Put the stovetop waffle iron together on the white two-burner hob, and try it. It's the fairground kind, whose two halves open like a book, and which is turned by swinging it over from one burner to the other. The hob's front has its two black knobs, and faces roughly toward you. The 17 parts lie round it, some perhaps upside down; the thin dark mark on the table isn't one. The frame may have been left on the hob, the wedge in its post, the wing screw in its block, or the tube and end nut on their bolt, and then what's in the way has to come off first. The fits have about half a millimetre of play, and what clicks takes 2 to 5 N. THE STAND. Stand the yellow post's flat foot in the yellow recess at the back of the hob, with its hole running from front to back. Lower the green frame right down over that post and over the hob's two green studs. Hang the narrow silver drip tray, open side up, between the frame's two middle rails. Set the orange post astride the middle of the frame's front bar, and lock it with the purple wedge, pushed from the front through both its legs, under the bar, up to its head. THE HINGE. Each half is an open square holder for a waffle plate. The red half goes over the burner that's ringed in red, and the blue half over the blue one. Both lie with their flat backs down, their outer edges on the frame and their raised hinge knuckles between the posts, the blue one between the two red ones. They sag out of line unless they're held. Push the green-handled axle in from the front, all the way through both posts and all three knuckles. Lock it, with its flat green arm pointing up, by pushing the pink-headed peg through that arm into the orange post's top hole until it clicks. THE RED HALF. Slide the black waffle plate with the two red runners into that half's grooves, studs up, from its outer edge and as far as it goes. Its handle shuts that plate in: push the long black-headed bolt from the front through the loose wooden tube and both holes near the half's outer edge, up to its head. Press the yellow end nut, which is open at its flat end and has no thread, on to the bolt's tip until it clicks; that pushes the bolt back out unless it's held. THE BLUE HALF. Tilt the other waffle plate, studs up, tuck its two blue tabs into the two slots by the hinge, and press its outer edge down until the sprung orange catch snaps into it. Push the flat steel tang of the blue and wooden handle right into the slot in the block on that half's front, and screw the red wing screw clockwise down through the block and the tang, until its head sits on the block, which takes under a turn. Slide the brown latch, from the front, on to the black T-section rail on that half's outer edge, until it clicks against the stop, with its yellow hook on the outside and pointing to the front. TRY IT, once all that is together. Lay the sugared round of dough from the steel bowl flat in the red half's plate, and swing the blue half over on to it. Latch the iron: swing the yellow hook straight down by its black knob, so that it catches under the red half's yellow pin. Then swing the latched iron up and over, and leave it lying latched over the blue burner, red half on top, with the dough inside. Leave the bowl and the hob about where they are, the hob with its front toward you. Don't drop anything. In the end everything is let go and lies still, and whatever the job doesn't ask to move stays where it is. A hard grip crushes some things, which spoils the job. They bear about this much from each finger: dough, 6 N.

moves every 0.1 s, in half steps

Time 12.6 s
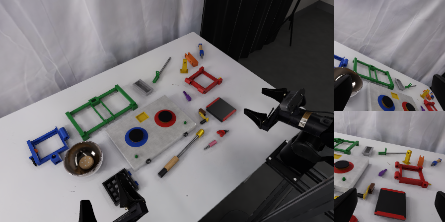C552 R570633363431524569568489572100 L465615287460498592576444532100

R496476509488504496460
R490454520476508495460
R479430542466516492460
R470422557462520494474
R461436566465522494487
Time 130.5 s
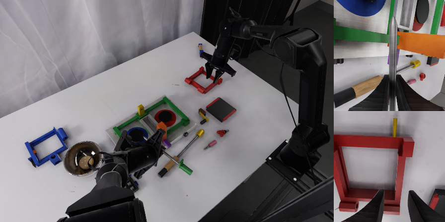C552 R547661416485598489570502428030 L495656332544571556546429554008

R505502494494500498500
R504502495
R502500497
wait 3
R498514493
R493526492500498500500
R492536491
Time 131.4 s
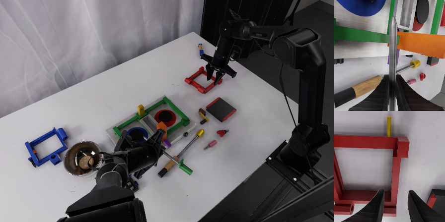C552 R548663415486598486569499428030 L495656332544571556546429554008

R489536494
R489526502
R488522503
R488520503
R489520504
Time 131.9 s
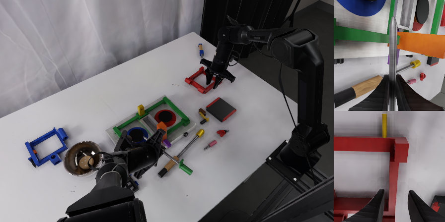C552 R547668414486598486569499428030 L495656332544571556546429554008

R490520503
R490522503
R489522502
R490516503
R490510503
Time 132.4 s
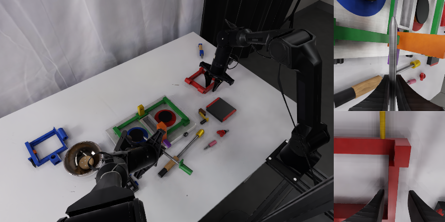C552 R547671413486598486569499428030 L495656332544571556546429554008

R491506506
R492504504
R492504504
R492504504
R492502504
R496502502
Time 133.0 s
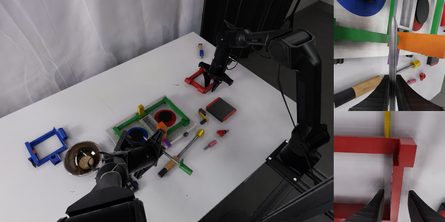C552 R546672414486598487570501428030 L495656332544571556546429554008

hold
hold
hold
hold
R500500500498500499470
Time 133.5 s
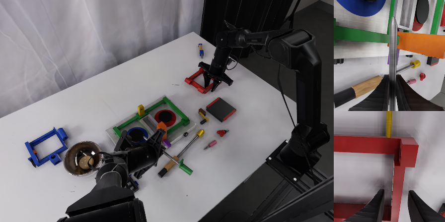C552 R546672414486598487570501428023 L495656332544571556546429554008

R500500500498500499470
R500482500500500500485
R499464502502500501491
R499452502502500501491
R498438503504500501491
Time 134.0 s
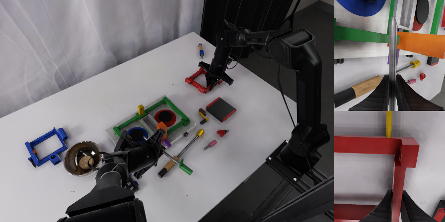C552 R546670413486598486570500429010 L495656332544571556546429554008

R498446506
R498460506
R499474504
R501478506
R501478506
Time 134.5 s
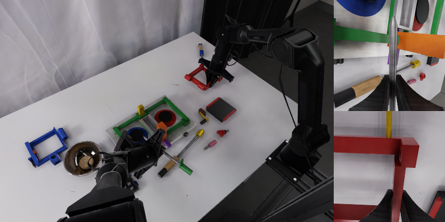C552 R545666413485598487570501428010 L495656332544571556546429554008

R501482506
R502488504
R502494501
hold
hold
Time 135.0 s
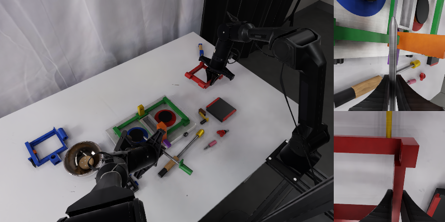C552 R545664414485598488570502429010 L495656332544571556546429554008

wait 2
R480496487 L513476502501506498494
R459490474500502500491 L528454506504510495494
R441484458 L542432504502514494494
R433480450500504500491 L550420500502516494494
R433478450 L551420496501516496494
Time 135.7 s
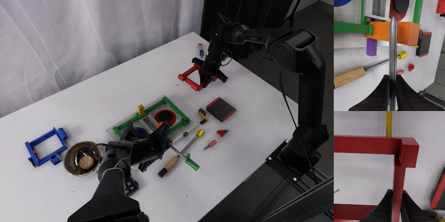C552 R536662407486598489569502428010 L502647333550569553547427550008

R435478446500506500491 L557448488502518497494
R438480443 L562472481501520498494
R440480443 L564490478501520498494
R443480440500504500491 L544520481502514501494
R444480438498506499491 L525546484500508503494
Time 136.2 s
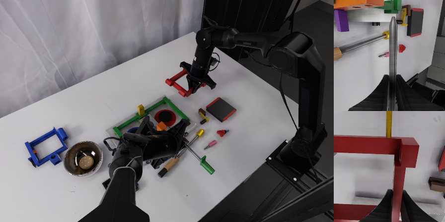C552 R523657396486598489567502426010 L513643330558568546552426543008

R447480438 L511566486
R449480434 L500572487498498506494
R452480431500504500491 L494564488497496508494
R453480432 L490554490498496509494
R457480430499506502491 L492538491498496506494
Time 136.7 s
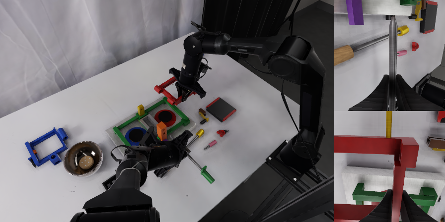C552 R514654383486598489566501425010 L515653328557569545554428543008

R458480429 L492524494498498506494
R461480428 L494514495
R466482429499504502491 L494512495
R472482437 L494510495
R477486448 L494510495
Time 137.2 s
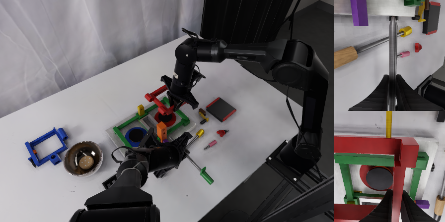C552 R505649367485598489564501423010 L514655328555570545555428543008

R485492464 L496510495
R486498472500504500491 L498508493
R487500478 L499506494
R486502479
R488502483
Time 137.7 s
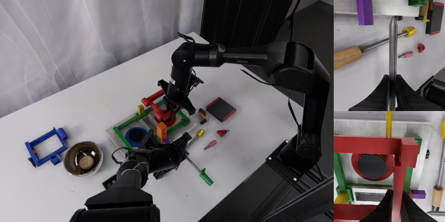C552 R503648361485598489563501422010 L514656327554571545555429544008

R488506486
R487510490
R485514494
R485518494
R488518496
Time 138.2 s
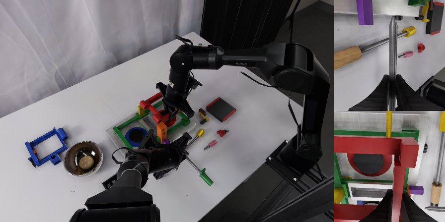C552 R502649359485598489563501422010 L514656327554571545555429544008

R491518498
R492516501
R493514502
R493514502
R493514502
R494512501
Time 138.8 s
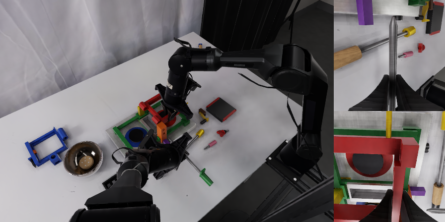C552 R501650358485598489563501422010 L514656327554571545555429544008

R496506502
hold
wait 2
R499500502
R498500503
R498500503
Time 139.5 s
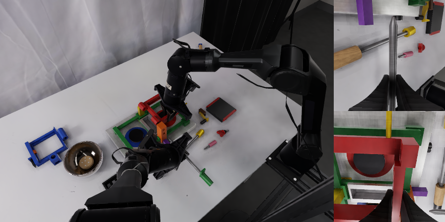C552 R500651359485598489563501422010 L514656327554571545555429544008

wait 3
R502504497
R504508495
R504512495
R505518496
R505520496
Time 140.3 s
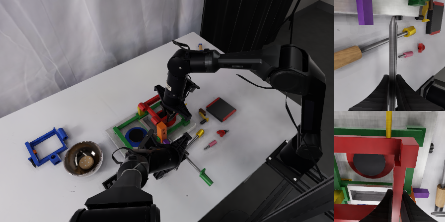C552 R500652359485598490562502422010 L514656327554571545555429544008

R505522496
R502522497
R506524495
R509528494
R510532493
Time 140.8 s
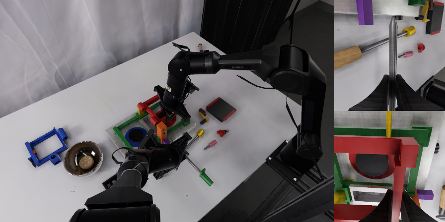C552 R499653359482598491562504422010 L514656327554571545555429544008

R512536491496498495491
R512540491496500495491
R512538491495500494491
R513536492495500494491
R514534491494498491491
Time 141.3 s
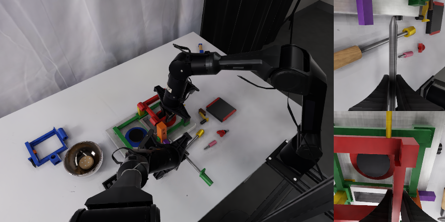C552 R499654360481598492562506422010 L514656327554571545555429544008

R514534491494498491491
R514534491494498491491
R514534491494498491491
R513532490494500491491
R513532490494500491491
R514532491494500491491
R514532491494500491491
R513530492494500491491
R513530492494500491491
R513530492496500492491
R512530491496500492491
R513530492494500491491
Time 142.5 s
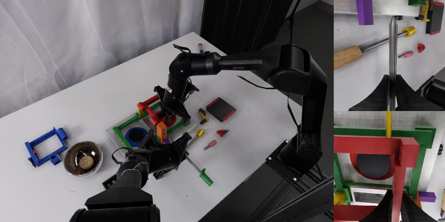C552 R499654360481598492562506422010 L514656327554571545555429544008

R513530492494500491491
R513528492494500491491
R512528491494500491491
R512528491494500491491
R512528491496500492491
R512528491496500492491
R512520494494500491491
R515510496494502491491
R515502496494502491491
R511496496494500491491
R512488494494500491491
R509482494494500491491
R509476494496500492491
